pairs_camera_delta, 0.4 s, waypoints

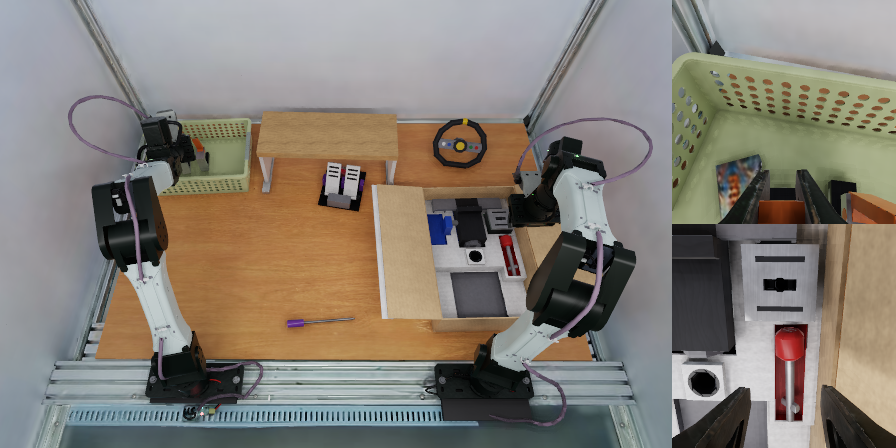R 415 -2 957, -1 36 93, 100 -1 1, 39. L -425 -216 1131, -19 -42 89, 97 -21 11, 16. Camera 961, 0 -50 -86

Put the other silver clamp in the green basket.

R: position x=+0 y=+0 z=+0 rotation rx=-0.1 ry=-0.1 rz=+0.0 grip=+1 | L: position x=+6 y=-1 z=+7 rotation rx=+2.5 ry=+0.3 rz=+1.5 grip=-16
